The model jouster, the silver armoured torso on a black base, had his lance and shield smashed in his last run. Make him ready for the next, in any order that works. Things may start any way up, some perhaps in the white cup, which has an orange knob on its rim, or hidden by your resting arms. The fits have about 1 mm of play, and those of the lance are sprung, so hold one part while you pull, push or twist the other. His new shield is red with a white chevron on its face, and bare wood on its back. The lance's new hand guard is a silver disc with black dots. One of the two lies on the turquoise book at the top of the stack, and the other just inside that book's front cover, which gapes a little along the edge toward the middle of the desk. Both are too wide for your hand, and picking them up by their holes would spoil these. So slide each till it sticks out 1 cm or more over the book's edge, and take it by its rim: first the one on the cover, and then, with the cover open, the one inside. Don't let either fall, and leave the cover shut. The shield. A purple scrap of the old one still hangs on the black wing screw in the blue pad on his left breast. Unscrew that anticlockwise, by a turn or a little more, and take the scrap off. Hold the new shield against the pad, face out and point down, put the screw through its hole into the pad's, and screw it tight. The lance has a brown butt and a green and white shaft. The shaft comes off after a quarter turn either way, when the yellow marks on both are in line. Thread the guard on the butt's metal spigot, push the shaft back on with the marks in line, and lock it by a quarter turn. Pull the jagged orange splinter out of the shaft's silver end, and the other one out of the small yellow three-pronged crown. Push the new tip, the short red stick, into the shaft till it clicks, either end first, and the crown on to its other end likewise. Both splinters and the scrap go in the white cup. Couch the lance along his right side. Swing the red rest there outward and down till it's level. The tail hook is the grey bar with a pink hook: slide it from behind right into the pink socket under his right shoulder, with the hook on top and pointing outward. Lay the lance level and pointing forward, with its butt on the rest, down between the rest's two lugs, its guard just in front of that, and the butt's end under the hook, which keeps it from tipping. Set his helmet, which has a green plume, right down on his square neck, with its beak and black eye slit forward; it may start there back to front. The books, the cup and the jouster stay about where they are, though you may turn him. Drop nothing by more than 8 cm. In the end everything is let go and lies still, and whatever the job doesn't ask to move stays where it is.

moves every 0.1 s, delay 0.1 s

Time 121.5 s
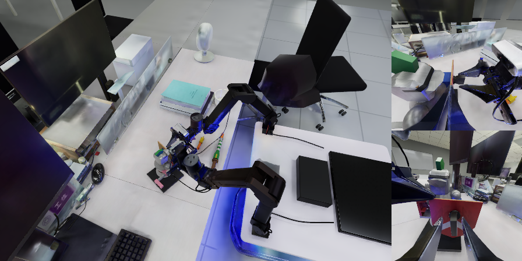C551 R465726401430500428428493569036 L468717389432525569571499570000

R497500502500502500484
R497500502500502501491
R497500502
R497500502
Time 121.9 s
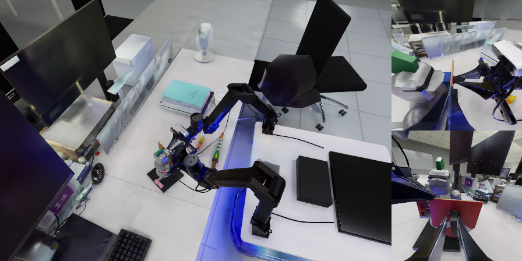C551 R465726401430500428428493569021 L468717389432525569571499570000

R497500502
R497500502500502501479
R498500501500501500479
R499501500500500500491
R499501500500500500491
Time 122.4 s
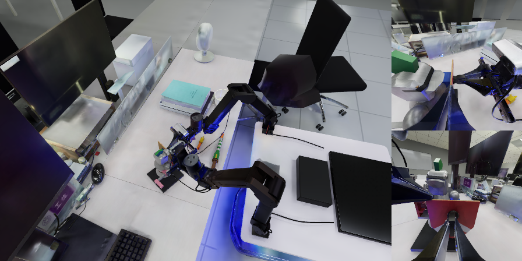C551 R464726401429499429430492571010 L468717389432525569571499570000

R500501499500500500491
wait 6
R499501500495500494491
R499501500489500488491
R499501500485499485491
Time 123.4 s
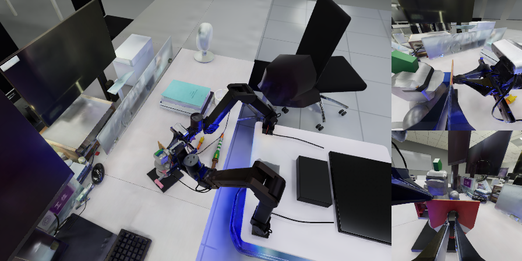C551 R464726401429499429429496571010 L468717389432525569571499570000

R499501501484499484491
R499501500484500484491
R500501500484500484491
R499501501484500483491
